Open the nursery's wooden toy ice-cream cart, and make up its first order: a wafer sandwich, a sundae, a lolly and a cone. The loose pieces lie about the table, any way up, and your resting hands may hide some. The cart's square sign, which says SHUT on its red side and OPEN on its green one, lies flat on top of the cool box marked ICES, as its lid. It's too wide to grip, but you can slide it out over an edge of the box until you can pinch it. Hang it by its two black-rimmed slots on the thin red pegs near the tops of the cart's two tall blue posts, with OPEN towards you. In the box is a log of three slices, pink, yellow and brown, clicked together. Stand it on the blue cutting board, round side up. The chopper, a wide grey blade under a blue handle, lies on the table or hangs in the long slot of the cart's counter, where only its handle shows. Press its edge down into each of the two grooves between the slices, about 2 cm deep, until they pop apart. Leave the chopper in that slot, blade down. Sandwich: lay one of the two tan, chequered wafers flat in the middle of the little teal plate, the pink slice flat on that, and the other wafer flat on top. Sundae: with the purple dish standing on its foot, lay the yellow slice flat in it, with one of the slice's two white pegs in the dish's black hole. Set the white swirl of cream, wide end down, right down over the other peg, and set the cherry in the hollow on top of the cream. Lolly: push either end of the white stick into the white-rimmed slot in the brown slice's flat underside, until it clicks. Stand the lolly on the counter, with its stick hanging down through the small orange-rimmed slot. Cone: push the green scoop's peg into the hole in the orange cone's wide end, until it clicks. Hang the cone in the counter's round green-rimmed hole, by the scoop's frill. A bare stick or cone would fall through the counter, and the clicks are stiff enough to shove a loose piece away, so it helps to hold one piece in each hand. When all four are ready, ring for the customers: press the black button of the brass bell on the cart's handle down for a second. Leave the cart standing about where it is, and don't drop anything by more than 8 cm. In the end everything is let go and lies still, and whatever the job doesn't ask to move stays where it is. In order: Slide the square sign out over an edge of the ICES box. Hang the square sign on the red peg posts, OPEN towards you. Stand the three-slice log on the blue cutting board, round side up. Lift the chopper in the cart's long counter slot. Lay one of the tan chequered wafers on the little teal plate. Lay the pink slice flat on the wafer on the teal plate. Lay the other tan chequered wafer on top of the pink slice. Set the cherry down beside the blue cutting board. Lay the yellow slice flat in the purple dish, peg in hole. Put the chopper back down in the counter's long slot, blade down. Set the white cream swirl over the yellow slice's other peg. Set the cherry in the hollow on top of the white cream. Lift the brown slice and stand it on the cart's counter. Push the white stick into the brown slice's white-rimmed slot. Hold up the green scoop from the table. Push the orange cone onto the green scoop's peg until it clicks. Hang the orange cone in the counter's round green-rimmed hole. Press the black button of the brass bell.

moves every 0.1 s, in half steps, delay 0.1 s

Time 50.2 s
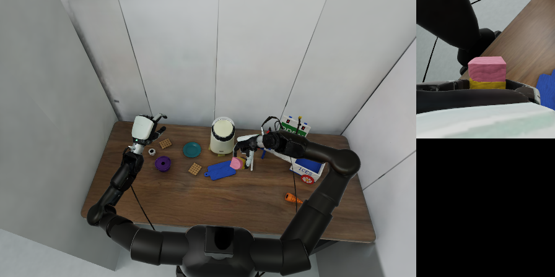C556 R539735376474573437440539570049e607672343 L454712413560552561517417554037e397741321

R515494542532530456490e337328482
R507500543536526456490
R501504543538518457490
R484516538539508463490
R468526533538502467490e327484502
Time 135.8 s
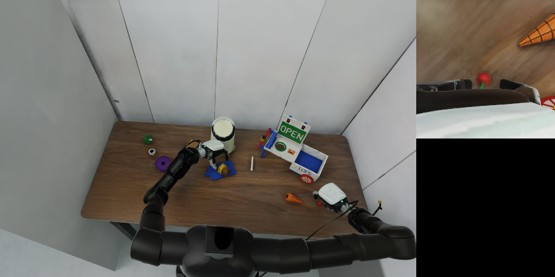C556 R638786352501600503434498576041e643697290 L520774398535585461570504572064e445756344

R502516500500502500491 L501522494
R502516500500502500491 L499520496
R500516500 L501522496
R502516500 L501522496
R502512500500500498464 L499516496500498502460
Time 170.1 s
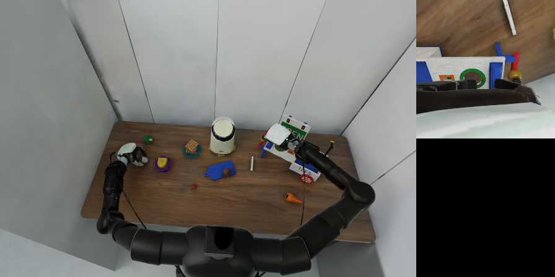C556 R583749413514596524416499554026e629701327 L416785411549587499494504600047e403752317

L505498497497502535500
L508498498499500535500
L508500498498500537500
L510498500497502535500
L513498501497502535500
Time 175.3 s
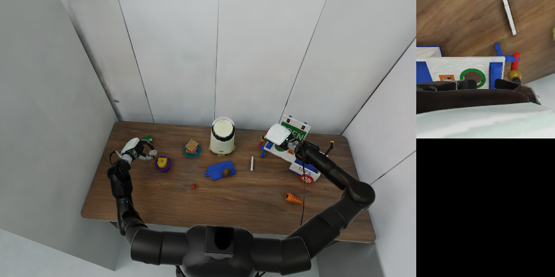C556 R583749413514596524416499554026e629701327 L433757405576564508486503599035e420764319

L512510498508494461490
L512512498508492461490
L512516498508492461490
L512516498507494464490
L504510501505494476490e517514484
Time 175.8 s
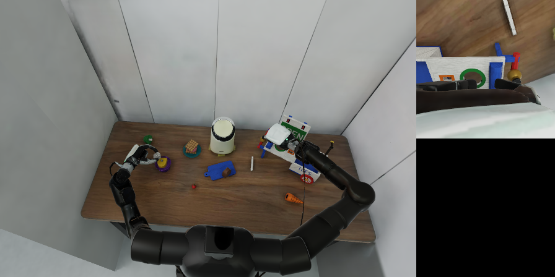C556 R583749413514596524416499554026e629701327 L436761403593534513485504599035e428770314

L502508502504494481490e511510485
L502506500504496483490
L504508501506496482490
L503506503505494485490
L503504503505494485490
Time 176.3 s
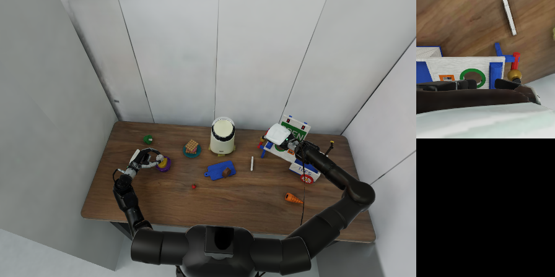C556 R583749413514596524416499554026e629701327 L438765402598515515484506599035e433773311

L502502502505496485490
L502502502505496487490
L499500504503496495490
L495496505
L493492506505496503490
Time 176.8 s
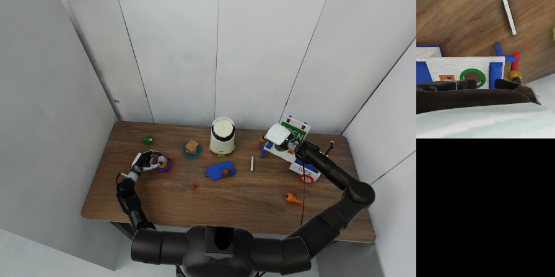C556 R583749413514596524416499554026e629701327 L440768401599503516484507598035e437775310

L493490506505496503490
L493490506
L493490506
L495492505
L497494503
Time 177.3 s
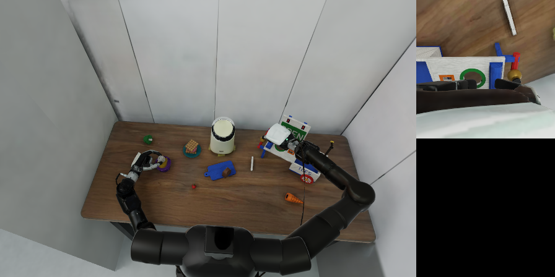C556 R583749413514596524416499554026e629701327 L439767401598503517483506598035e437775310

hold
hold
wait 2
L500506502498500502490
L503512503497500505490
L503514505497500507490
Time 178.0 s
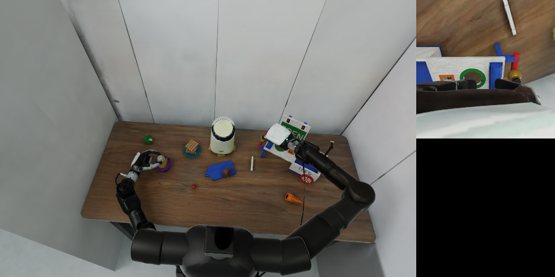C556 R583749413514596524416499554026e629701327 L438767402598505518482506598035e437775310

L505512503
L502510502
L502510502
L500512500
L502510500
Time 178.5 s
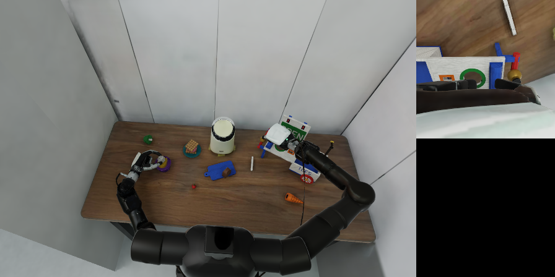C556 R583749413514596524416499554026e629701327 L439769402598507518482505598035e437775310

L502506500
hold
hold
L504502499495502497490
L505502497491502496490
L505502497487500495490
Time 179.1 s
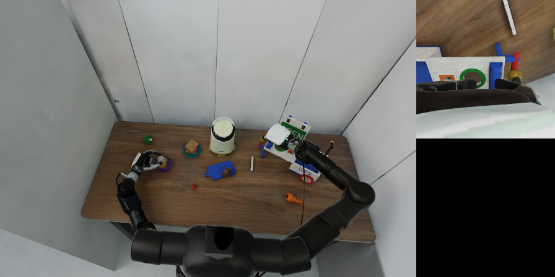C556 R583749413514596524416499554026e629701327 L439770402598507518482506598035e437775310

L505502497487502495490
L505504497489502496490
L503504497491500498490
L502504498
L502502498
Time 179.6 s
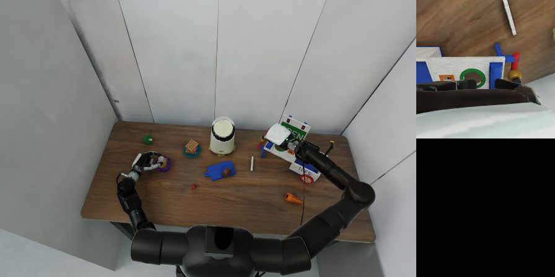C556 R583749413514596524416499554026e629701327 L439770402598505518482515597035e436775310

L502502500
L504504499
L502504498
L502502498
hold
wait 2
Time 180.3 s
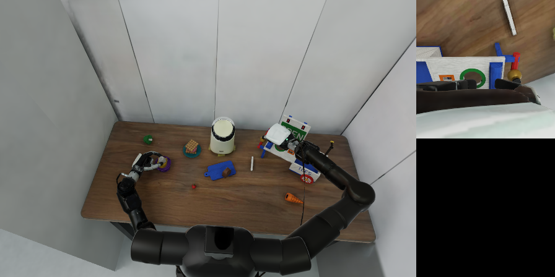C556 R583749413514596524416499554026e629701327 L439770402598505518482515597035e436775310

L500502500500502500520
L500500500500502500520
L500500500500500500516
L500498502500498500506
hold
hold
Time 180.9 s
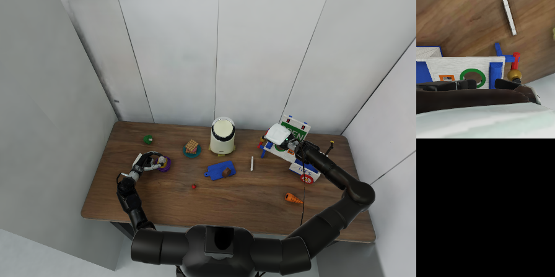C556 R583749413514596524416499554026e629701327 L440771402598505517483516597041e436775311

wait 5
R478512492491504508509 L488474501502502500500
R458524486483506516509 L476448501
R443532481476510521511 L490440492503508514500
R432538478472510524508 L510440481507512525500
R454526487483506516506 L517464484506510519500
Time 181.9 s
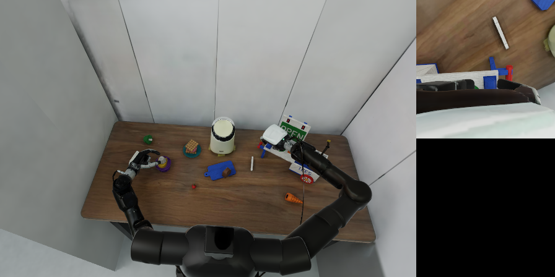C556 R576753410505599512420497560034e628703329 L438763401598509515484515598041e432773312

R459526488481506516505 L532476479505514522500e473494487
R450528486474510522505 L545480472502518528500e466492485
R443534483470510525505 L554482464506520536500
R439536482470508525505 L553484462507520535500
R441536484470508525509 L557498459506522536500
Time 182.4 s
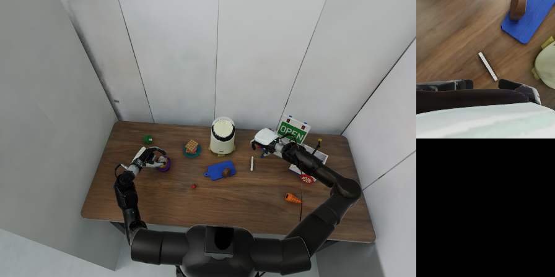C556 R563760405487599491424496565038e623708333 L448756396595530504494508600041e426771310

R443536483469508527509 L557504461506522536500
R443534483469506527506 L557514461506522536500
R445536483469504527500 L557522459506524536500e478492490
R443534483469504527500 L557532459505524534500e483496489
R445536483469504527500 L555540462506522536500
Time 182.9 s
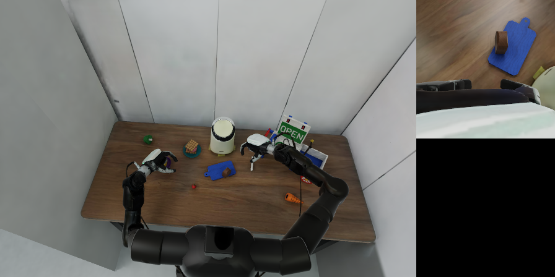C556 R550767401464587467429497570043e617717338 L462758387582557490510503599042e423770309

R450532484470502525500 L554548464505520532500
R454532483472500524500 L556552464504520530500
R465522489481500518500 L541542471503516522500
R472520492483502516500 L539538473502516518500
R472516492483500516500 L532538479504512518500e530518487
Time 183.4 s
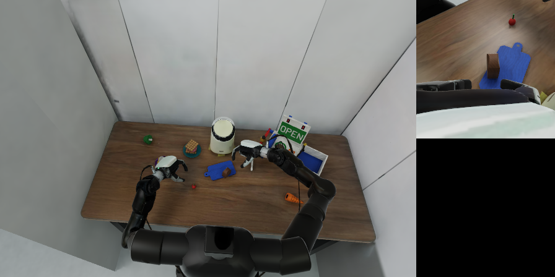C556 R539773397448570451431499572043e611725340 L474768380564575483522504597042e424771307

R474516491485500515500e475536499 L530536479503510516500e534520487
R478514492488500513500e479534498 L530532477500510510500
R485510495492502510500 L519522484500508508500
R487508495493502508500 L514520487500506508500
R487506495493500508500 L512518489500506508500
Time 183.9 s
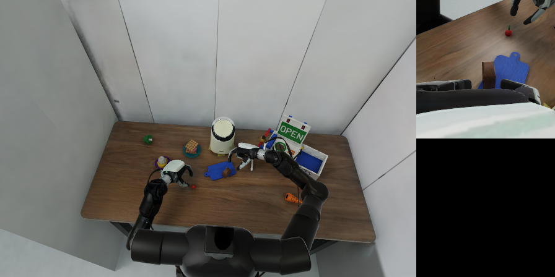C556 R535776396442560445431500572044e606731340 L479775377554582481528503596042e428774305

R487506495493500508500 L514516489499506506500e521510493
R489506496493500506500 L510514492499506506500e523510493
R489506496493500506500 L512514491499504504500
R489504496495500505500 L509514492501504506500
R491504496497500505500 L506514491499504504500
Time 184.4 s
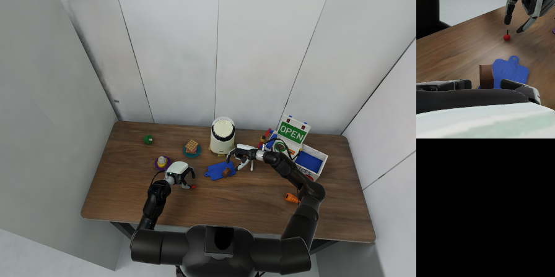C556 R532777395439555442431500573044e604733341 L482778375550585481531504595042e432775304

R493502497e491518496 L505510493
Re493516495 L502506498
L500504498
L500504498
L500504498
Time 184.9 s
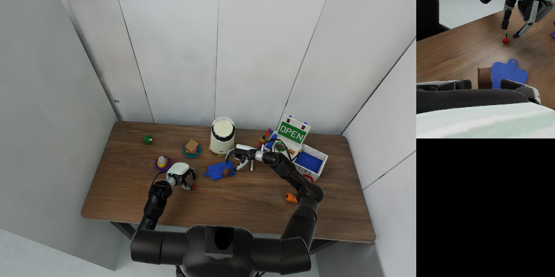C556 R531777395438552442431499573044e603735340 L483779374549585480532505595042e432775303

L500504498
hold
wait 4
R495512495 L504512499
R492520491500498500500 L505522497
R490524490 L507526494
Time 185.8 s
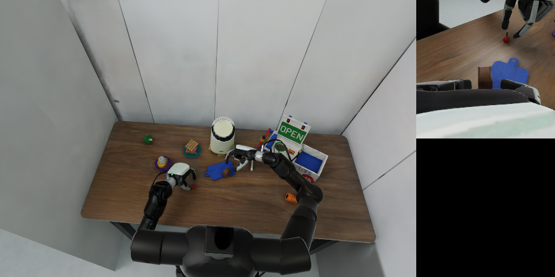C556 R531779394438553441431500572044e603736340 L483780374548585480532505595042e432776303

R491520494 L505524495
R493514495 L503516497
R495512495 L503512497500500500490
R495512495 L504512499500500500490
R494514493 L504514499e516506488
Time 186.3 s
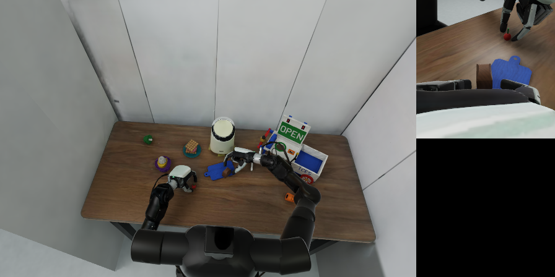C556 R529782393438552441431500572044e601738339 L484785374548585479532505595041e434777300

R492514491e490520492 L504516499e516508488
R495510495e491518494 L504510499
R495502497498498502460 L500504500500498500463
R498498500500500502460 L498502500500498500464
R498496502502500502476 L500500500500500500485
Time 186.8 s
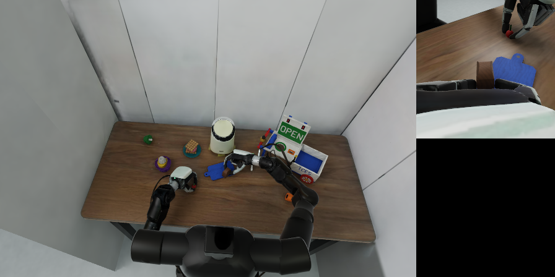C556 R528785392439552441430500572025e600741338 L485787373548585479532505594020e436778298

R500498502500500500483 L500500500500500500485
R500498502500500500483 L498500500500500500485
R498496500500500502483
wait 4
R504466499 L498474502
R506434499498500502490 L497446503
R523426485484502512490 L474428522502506500490
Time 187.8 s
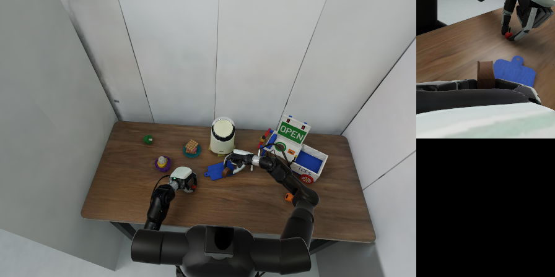C556 R528782391438551440430500572023e601740338 L485786372547585477533507594020e435777300

R541430479474504520490 L454418543504512501490
R553444472468506521490 L429422558504512507490
R555450470467506519490 L421424562504512509490e403422580
R548456474471506516490 L427436561505508505490e405420563
R540460477475504516490e525504472 L428448556505502505490
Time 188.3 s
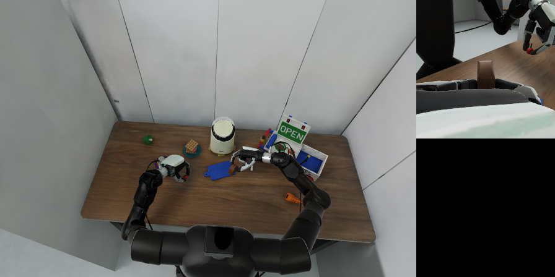C556 R536765385430525433431504573023e610736334 L474770380544585472543508590020e421767315

R534466478477504515490e519508475 L439460548501502504490
R532464479477504517490 L442466545500500502490e444440526
R536462478475504516490 L439468548502496502490e441436521
R535466480476504513490 L434474545501492504490
R534464478477504515490 L438482544500490502490
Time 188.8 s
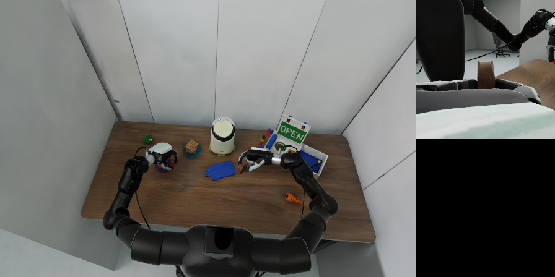C556 R543755380427501432432508573023e615736329 L459762391543586472542508590020e407753321

R535460474475504518490 L440486545502488498490
R534466476478504513490 L447488540503488495490e469464500
R538464476475504516490 L449488538503488495490e469464498
R541454471470504521490 L448494534502486500490
R530470477478502513490 L468496521500490500490
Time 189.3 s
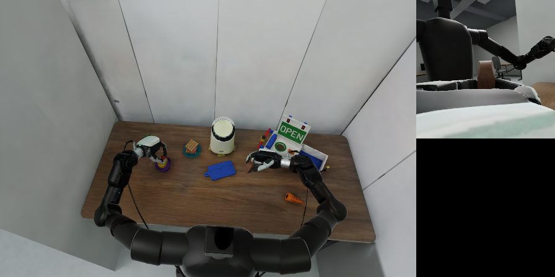C556 R551744375427476437433513573023e621734323 L446760400547585477534506594020e401746322

R532470477478502511490 L490496508
R537456472471504518490e536470468 L499494504
R528468476480502512490e532468477 L500494502
R532476477479502508490 L500494502
R537462472471502516490 L500496502e491488498
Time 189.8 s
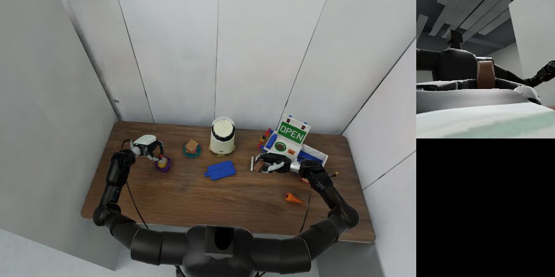C556 R559734370430455445433516572023e628730316 L444760402548585478531507595020e401745322

R526472476478502513490 Le489488498
R531472475476502511490e529462471
R535460472471504518490e532452467
R526480476479502508490
R523482481483502506490
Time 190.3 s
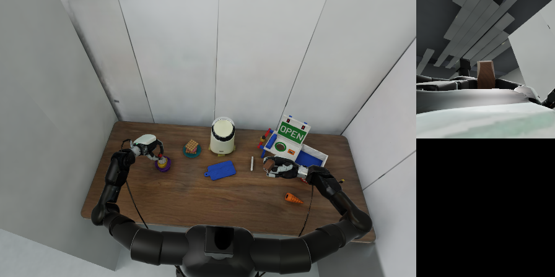C556 R566724365437435458431520570023e634724310 L443760402547585479532506595020e400744322

R523476483482502510490
R520476479482500510490e519462482
R519480484485500507490e516458486
R509492486490500502490
R508488490493500504490
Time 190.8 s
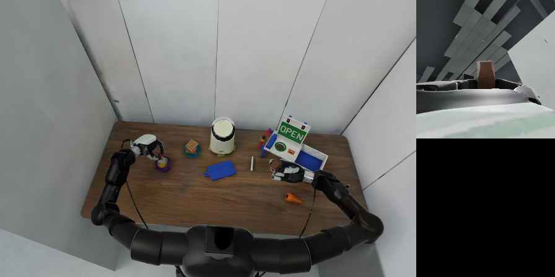C556 R571719362442425468431524568023e638717305 L444760402548585479531506595020e400743322

R508488490493500506490
R509488492493500506490e506472499
R509490492491498504490e506468501
R508494490492498502490
R508486490495500505490
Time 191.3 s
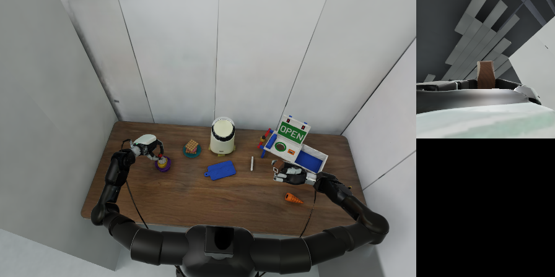C556 R572717360445421472430525567023e639713304 L444760402548585479531506595020e400743322

R505490493
R503496495
Re501486504
Re501488504
hold
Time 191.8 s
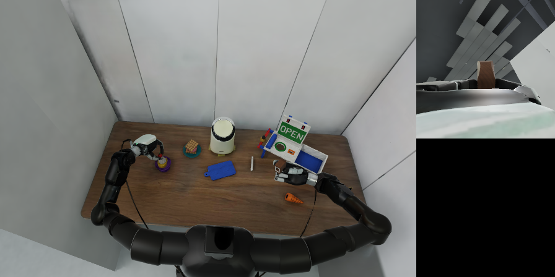C556 R573715360447419474430525567023e639711303 L444760402548585479531506595020e400743322

R500496498
hold
hold
hold
hold
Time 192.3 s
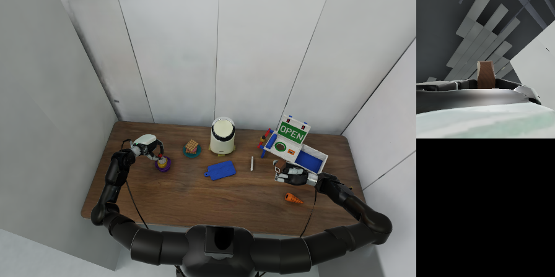C556 R573715359447420474430525567023e640710304 L444760402548585479531506595020e400743322

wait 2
L500508500
L500514500
L502518500
L502518500
L502522498496500501490
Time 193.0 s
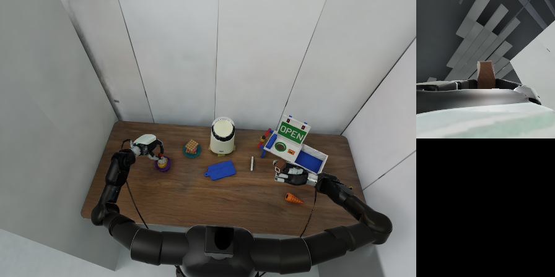C556 R573715359447419474430525567023e640710304 L444760403548585480531505595020e400744322

L499522496
L499518496
L500512498500502500523
L500508498500502500523
L500508498500500500516
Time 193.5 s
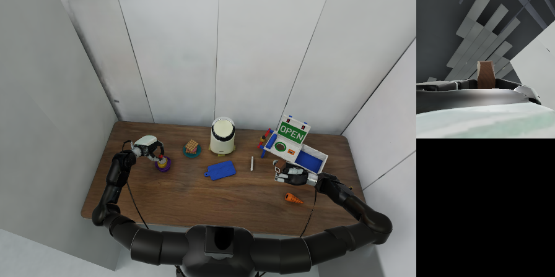C556 R573715359447419474430525567023e640710304 L444763403548585479531506595024e400745322

L500506498498500500506
L502506498498500500505
hold
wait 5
L490480500500500500507
L480460500500500500507
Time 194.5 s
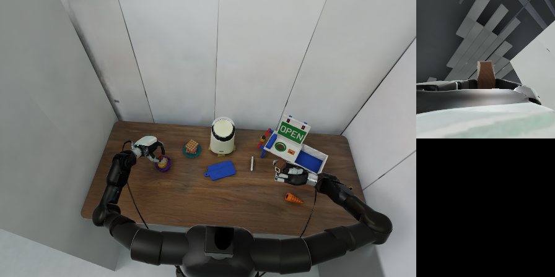C556 R573715359447419474430525567023e640710304 L444763402548585478531507595031e400744322

L491438508507504505505
L508422517516508509500
L541432520522514510500
L560448522525516511500
L563464519523516511500
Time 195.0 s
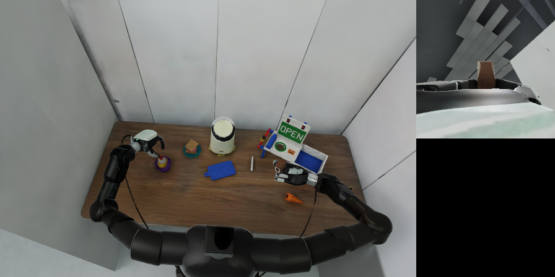C556 R573715359447419474430525567023e640710304 L446752404542589483537501593033e399740326

L571466518522518510500
L573462517523518511500
L567464516521516510500e520488535
L571464516522518510500
L571466516525518513500
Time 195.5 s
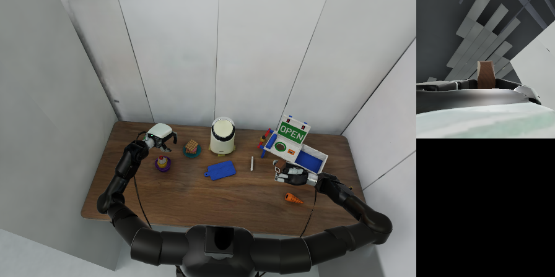C556 R573715359447419474430525567023e640710304 L461746407531595494549490587033e405739333

L566470513521518510500
L572472509521520510500
L574474511525520513500
L567478506521518510500
L572484503521518510500
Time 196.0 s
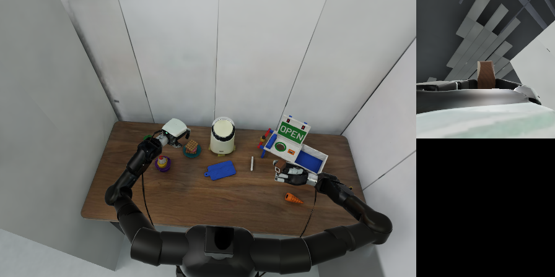C556 R573715359447419474430525567023e640710304 L476741409521598507561481577033e411739340

L575488507525518513500
L566492500519518510500
L569496496519520510500
L572498501523518513500
L563498499518516508500
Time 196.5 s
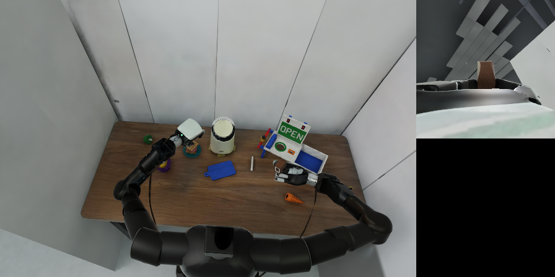C556 R573715359447419474430525567023e640710304 L490740410512597523573476564034e419739345

L568506492518518508496
L571510495523520513500
L562510493519518510500
L565516490517518511500
L568520494521518512500
